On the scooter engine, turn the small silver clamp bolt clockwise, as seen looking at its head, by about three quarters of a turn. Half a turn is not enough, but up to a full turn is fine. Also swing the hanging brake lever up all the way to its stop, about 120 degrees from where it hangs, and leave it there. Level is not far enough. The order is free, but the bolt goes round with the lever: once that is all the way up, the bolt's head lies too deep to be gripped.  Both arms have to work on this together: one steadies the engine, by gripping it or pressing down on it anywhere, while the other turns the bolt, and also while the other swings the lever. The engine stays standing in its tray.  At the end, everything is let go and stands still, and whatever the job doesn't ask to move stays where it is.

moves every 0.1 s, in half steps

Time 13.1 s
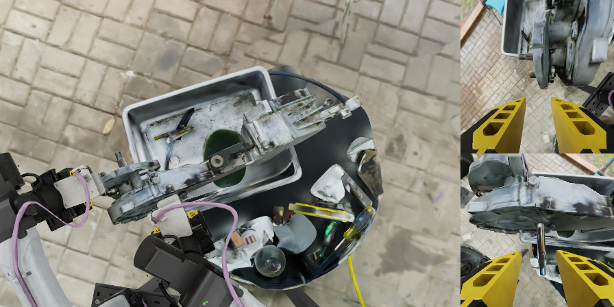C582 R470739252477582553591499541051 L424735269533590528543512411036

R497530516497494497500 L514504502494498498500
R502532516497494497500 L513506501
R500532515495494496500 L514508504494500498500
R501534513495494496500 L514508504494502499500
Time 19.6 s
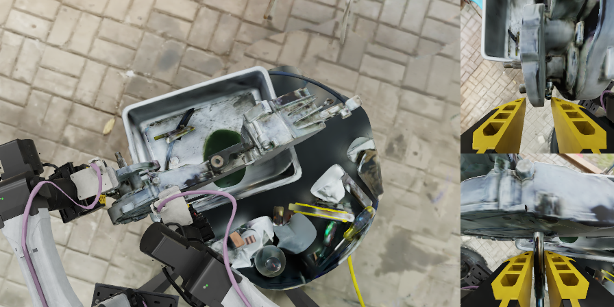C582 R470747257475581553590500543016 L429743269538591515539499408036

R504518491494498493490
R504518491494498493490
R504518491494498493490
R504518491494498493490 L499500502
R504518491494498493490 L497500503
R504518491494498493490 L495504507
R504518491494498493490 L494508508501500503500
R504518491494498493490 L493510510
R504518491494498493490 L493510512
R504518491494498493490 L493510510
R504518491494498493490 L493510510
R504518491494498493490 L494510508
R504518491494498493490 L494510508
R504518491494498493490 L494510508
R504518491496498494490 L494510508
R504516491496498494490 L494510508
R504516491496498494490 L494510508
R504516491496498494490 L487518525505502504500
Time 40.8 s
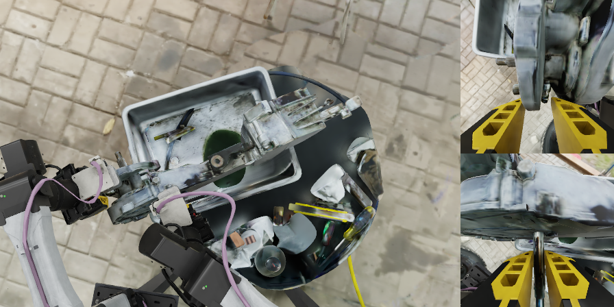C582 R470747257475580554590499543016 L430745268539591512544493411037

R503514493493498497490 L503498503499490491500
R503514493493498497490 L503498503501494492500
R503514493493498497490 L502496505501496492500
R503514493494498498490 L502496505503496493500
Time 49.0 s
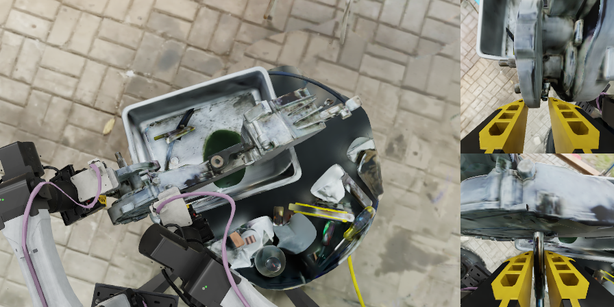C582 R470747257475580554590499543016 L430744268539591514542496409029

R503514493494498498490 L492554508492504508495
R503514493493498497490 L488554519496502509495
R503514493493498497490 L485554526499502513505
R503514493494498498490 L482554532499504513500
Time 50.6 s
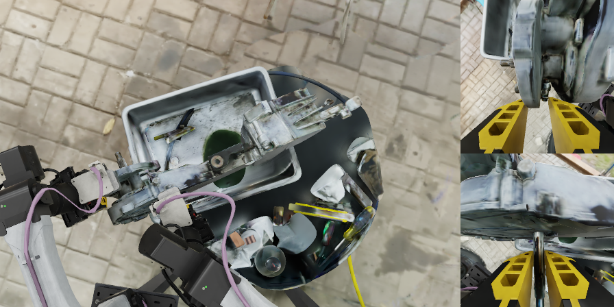C582 R470747257475580554590499543016 L430744268538591518543500410029

R502514494494498498490 L480570533494504513500
R502514494494498498490 L480572533494504513500
R503514493493498497490 L480570531494504513500
R503514493493498497490 L480570531494504513500
R502514494494498498490 L480556522494506515500
R503514493494498498490 L482542512492506514500
R503514493493498497490 L481534518500506515500
R503514493493498497490 L481530524508506517500
R502514494494498498490 L481528524514508519500
R502514494494498498490 L481526524519508521500
R502514494494498498490 L482528523523508523500
R503514493494498498490 L482528521523506523500
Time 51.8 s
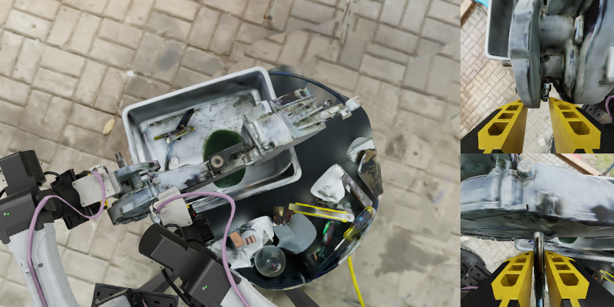C582 R470747257475580554590499543016 L430744268536590524543507410030

R502514494494498498490 L482528521518506523500
R502514494493498497490 L483528519515508522505
R503514493493498497490 L484528517511508520500
R502514494494498498490 L484526517509508519500
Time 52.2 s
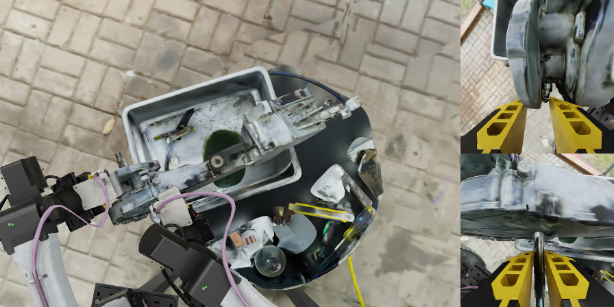C582 R470747257476580554590499543016 L430744268533590529543513411031

R502514494494498498490 L484526517506508518500
R502514494494498498490 L484526517504508517500
R502514494494498498490 L484526517504508517500
R502514494494498498490 L484526517504508517500
R502514494494498498490 L484526517504508517500
R502514494494498498490 L484526517504508517500
R502514494494498498490 L485528515507508518500
R502514494494498498490 L486528513511508520500
R502514494494498498490 L486530513514508523500
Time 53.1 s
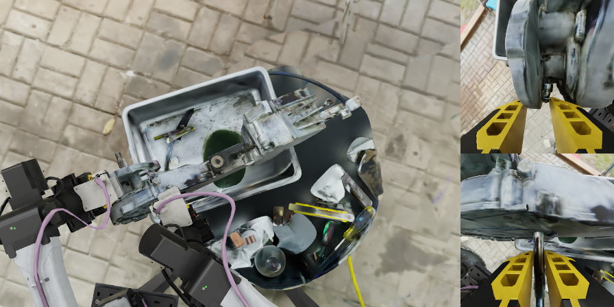C582 R470747257476580554590499543016 L430744268532589532544516411032

R502514494494498498490 L486530512514508523500
R502514494493498497490 L487530510512508523505
R502514494493498497490 L487532510512508523500
R502514496494500498490 L487530516512510523500
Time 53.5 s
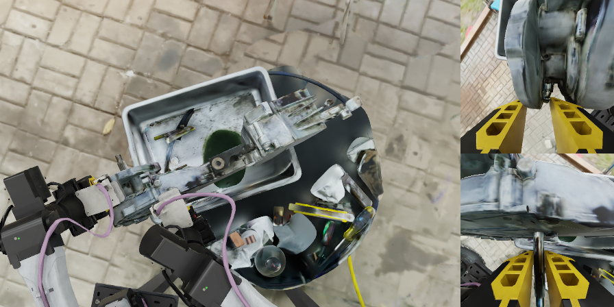C582 R471747256476581553590498544016 L430744267531588536545520413032

R500514500 L485530520510510522500
R499514502 L500500500500500500500
R499514502 L500500500
R499514502 L499500502
R499514502 L498498504
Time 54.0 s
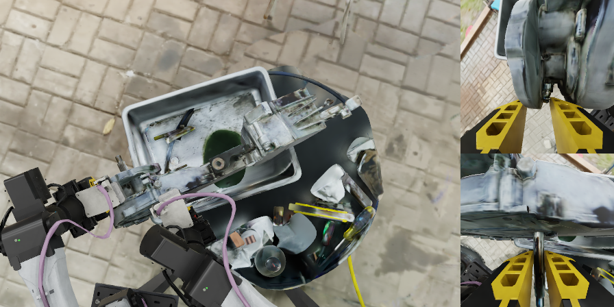C582 R471747256476582553590498544016 L430744266531588535545519413032

R499514502 L498498504
R499514502 L498498504
R499514502 L498498504
R499514502 L498498504
R499514502 L498498504
R499514502 L498498504
R499514502 L498498504
R499514502 L498498504
R499514502 L498498504
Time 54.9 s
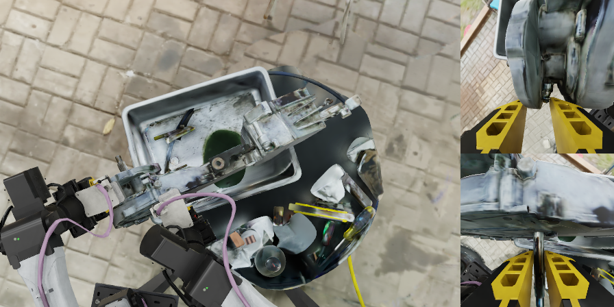C582 R471747256476582553590497544016 L430744266531588535546518413032

R499514502 L497498503493500501514
R499514502 L495498502480500500500
R499514502 L497498503474500495496
R497514501 L498500504475502493490
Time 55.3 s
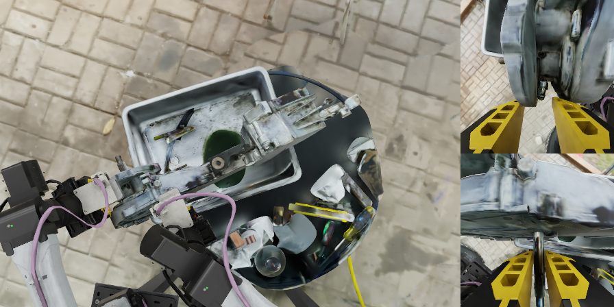C582 R471747256476581553589497545016 L430745265535591522546504412037

R499514502 L495494511483498495500
R497514501 L498492506483494495500
R497514501 L498492506487492494500
R498516499 L498492506491492496500
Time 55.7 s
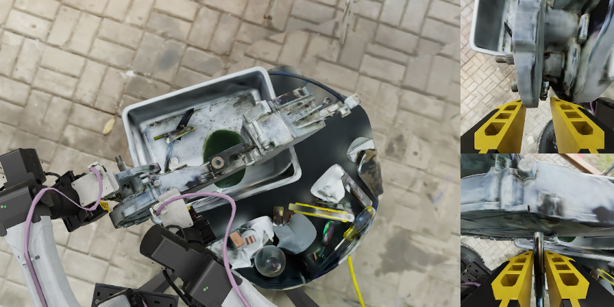C582 R471747256476581553589497545016 L430745265539591513548492413034

R498516499 L498490506496494498500
R497516501 L500490504
R498516499 L500488504
R498514499 L498488504
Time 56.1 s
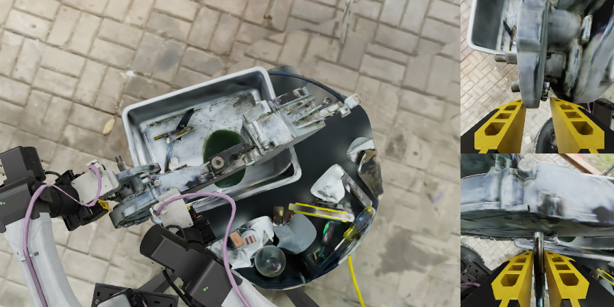C582 R471747256476581553589497545016 L430745265539591512549490414034

R499514502 L498488506
R497516501 L498492504
R498516499 L498496504
R498516499
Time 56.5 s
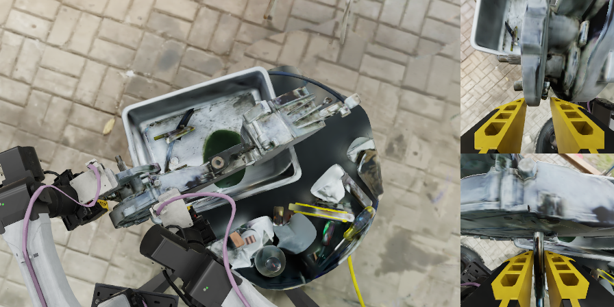C582 R471747256476581553589497545016 L430744265539591513550491414034

R498516499
R498514499 L498498504501500503495
R498516499 L498498504501500503495
R498516499 L495510502503500508491
R498516499 L491524501503502512493
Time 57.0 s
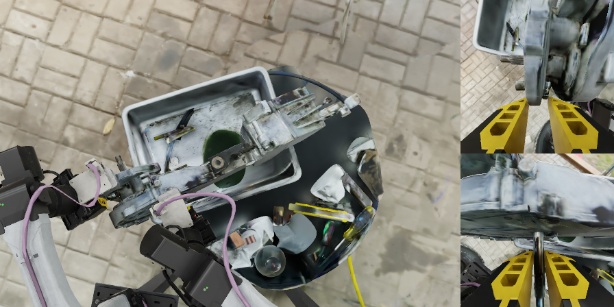C582 R471747256476581553589497545016 L430743266538591514551492414027

R498516499 L488522508511504515500
R498516499 L485520515516506518500
R498516499 L482520523520506519500
R498516499 L479518528522508520500
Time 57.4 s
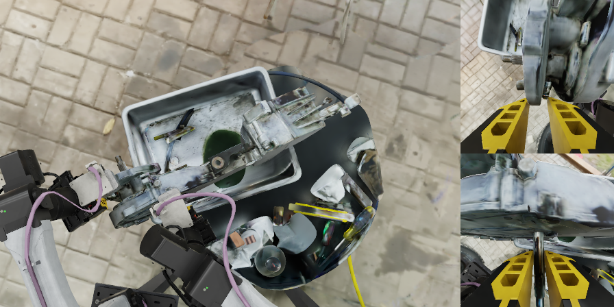C582 R471747256476581553589497545016 L430743266537591518551497414026

R499514502 L478516532524508521500
R499514502 L473514537528508525500
R497514501 L471512542536508528500
R497514501 L470512544534508528500
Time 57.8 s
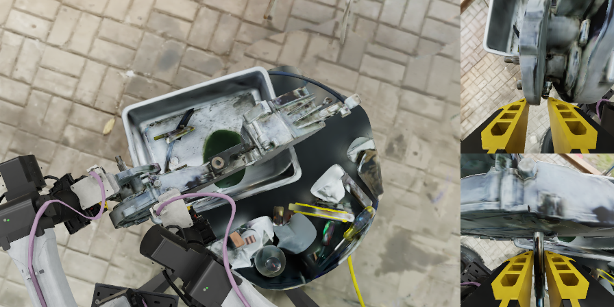C582 R471747256476581553589497545016 L430743266535591522551502414026

R497514501 L471514542532508527507
R497514501 L472514540529508528500
R497514501 L472514540528508527500
R497514501 L472514540526508526500
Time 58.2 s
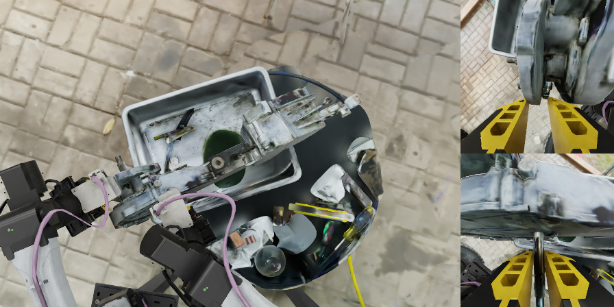C582 R471747256476581553589497545016 L430743266532590528551509414027

R499514502 L472514540522508525500
R497514501 L473514538522508525500
R497514501 L473514538520508524500
R497514501 L473514538520508524500
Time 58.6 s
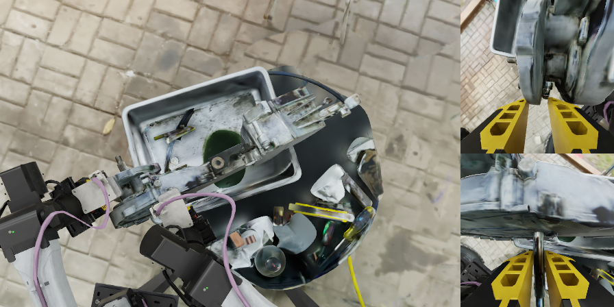C582 R471747256476581553589497545016 L430743266531590529551510415027

R497514501 L473514538520508524500
R497514501 L473514538520508524500
R497514501 L473514538521508522500
R497514501 L473514538521508522500
R497514501 L480512531513508516514
R497514501 L485508526506508511508
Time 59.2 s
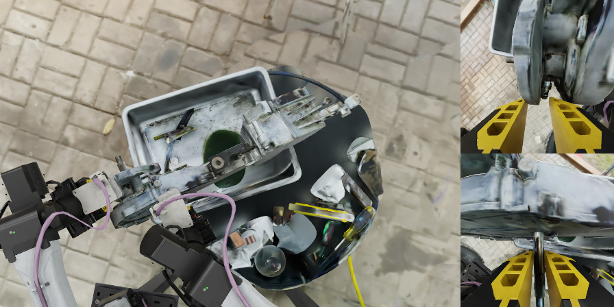C582 R471747256476581553589497545016 L430744265532591528550509414035

R497514501 L485506524505508509500
R497514501 L486500527506506507500
R497514501 L489496519505506504500
R497514501 L493494517504504502500
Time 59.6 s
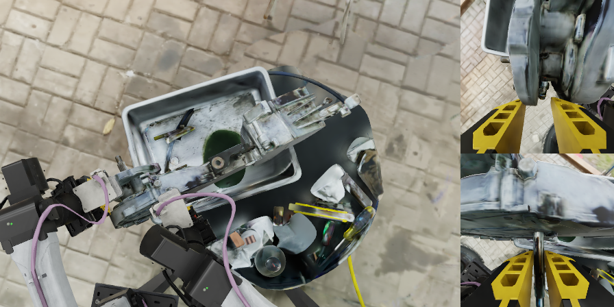C582 R471747256476581553589497545016 L430744264534592522549503413036

R497514501 L496494514504504502500
R497514501 L496496514502510501500
R497514501 L498498514500516500500
R497516501 L499500513501518498500
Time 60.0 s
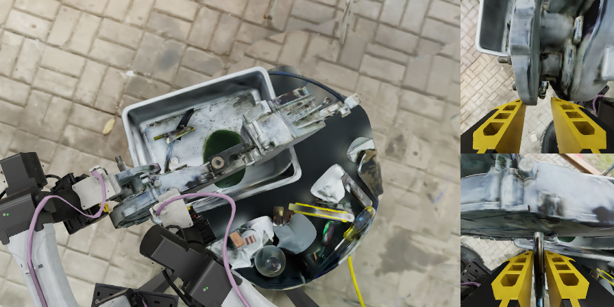C582 R471747256476581553589497545016 L430744264536592516547497412036

R497514501 L501502513504516500500
R497514501 L501502513508512501500
R497514501 L499500513508508501500
R497514501 L499500513508508501500
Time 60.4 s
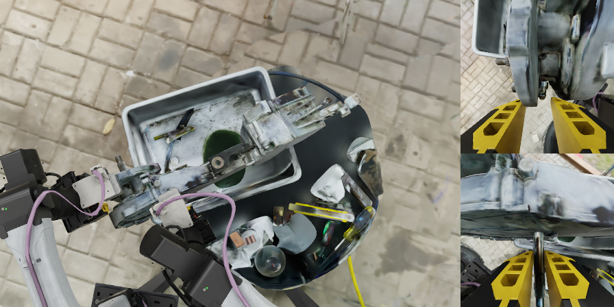C582 R471747256476581553589497545016 L430744265537592514544496410036

R497514501495504502490 L499500513508506501500
R497514501495504502490 L499500513508506501500
R497516501495504502490 L499500513508504501500
R497514501495504502490 L499500513506504501500
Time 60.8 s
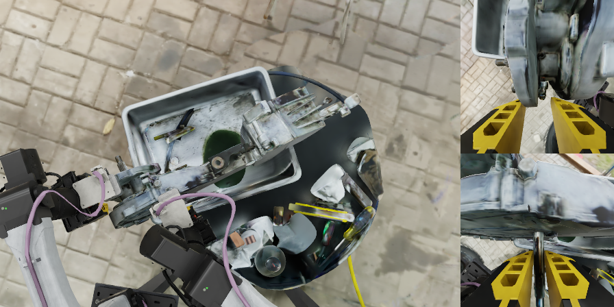C582 R471747256476581553589497545016 L430744265537592514542497409036

R497514501495504502490 L499500513506502501500
R497516501495504502490 L499500513506502502500
R497516501495504502490 L497500512
R497516501495504502490 L497500512
R497516501495504502490 L497500512
R497514501495504502490 L497500512
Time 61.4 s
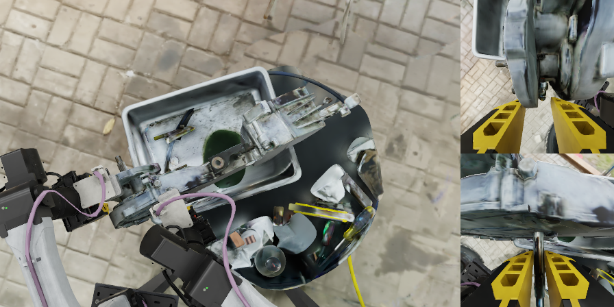C582 R471747256476581553589497545016 L430744265538592514541497409036

R497514501495504502490 L495500511
R497516501495504502490 L494500508
R497514501495504502490 L494500508
R497516501495504502490 L494500508
R497516501495504502490 L494500508
R497514501495504502490 L492500508
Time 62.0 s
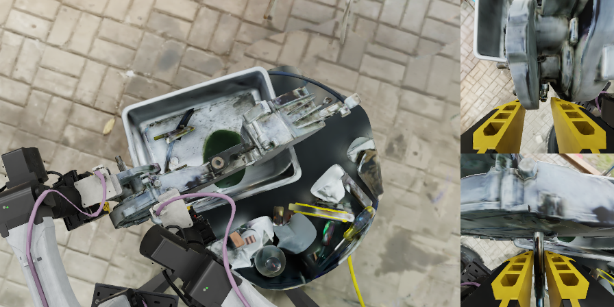C582 R471747256476581553589497545016 L431744266537592515540498408036

R497514501495504502490 L493500506
R497516501495504502490 L495500502
R497514501495504502490 L496500500
R497514501495504502490
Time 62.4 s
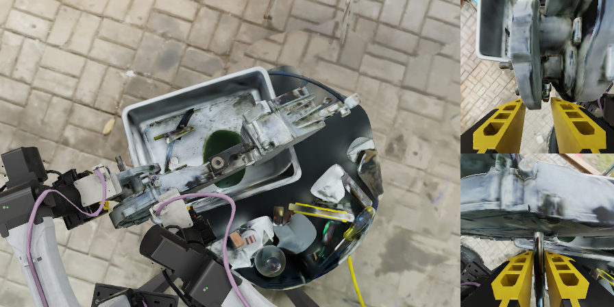C582 R471747256476581553589497545016 L431744266537592516540500408036

R497516501495504502490
R497516501495504502490
R497514501495504502490 L498500499500498500495
R497514501495504502490 L499500502500498500495
R497516501495504502490 L499500502500500500494
R497516501495504502490 L499500502500500500494
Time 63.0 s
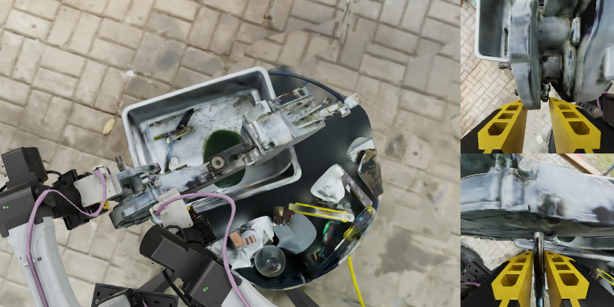C582 R471747256476581553589497545016 L431744266537592515540499408030

R497516501495504502490 L494514499495500502494
R497516501495504502490 L490528498489500504495
R497514501495504502490 L487540494482500507495
R497516501495504502490 L484550491479502508507
